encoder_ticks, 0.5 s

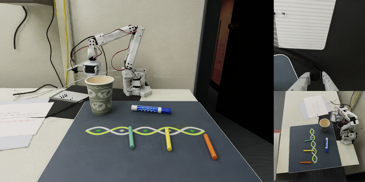R joints 69 -20 39 68 73, 63 -146 40, 3 -4 -100, -100 -2 -3, 11. Camera 662 124 266, -92 -17 -35, -19 98 1
2830,1820,2491,2817,2876,11

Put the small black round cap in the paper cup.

2684,1766,2275,3038,2928,5
